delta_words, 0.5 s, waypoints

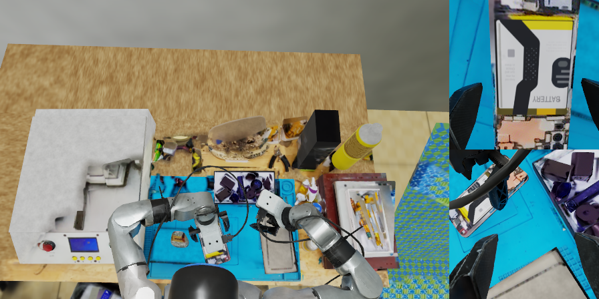R 94 932 147, -65 74 16, 43 19 88, 63. L -35 1013 103, 10 94 -34, -96 0 -29, 82. Camera 1034, 0 94 34, 100 0 0

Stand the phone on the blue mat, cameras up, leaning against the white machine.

R near 1 tipaway 0 open 1 L left 1 down 13 tipleft 1
